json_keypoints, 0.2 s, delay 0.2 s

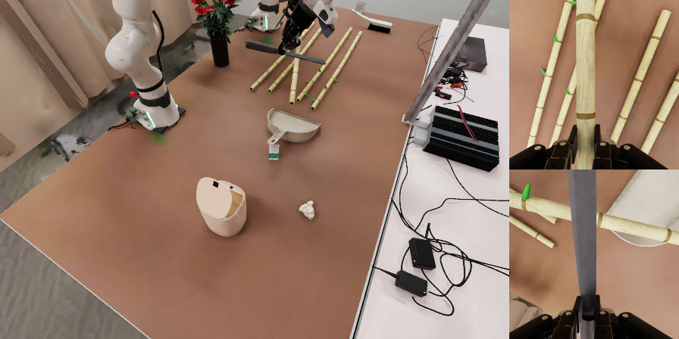R 442 -247 299, -46 -14 -88, 56 -81 -17, 17. L 375 98 241, 26 5 -97, -91 -32 -26, 21. Camera 817 -1084 770, -32 52 -79, 87 49 -3
{"right": {"points": [497.7, -230.2, 403.8, 432.0, -231.5, 301.7, 452.7, -261.5, 295.5]}, "left": {"points": [344.7, 91.3, 356.4, 356.9, 91.2, 235.3, 393.9, 104.2, 245.9]}}

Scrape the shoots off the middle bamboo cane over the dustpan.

{"right": {"points": [477.8, -165.0, 406.0, 416.0, -170.6, 302.8, 427.0, -187.4, 299.1]}, "left": {"points": [308.5, 87.4, 342.9, 360.6, 96.6, 234.7, 377.1, 102.5, 245.0]}}
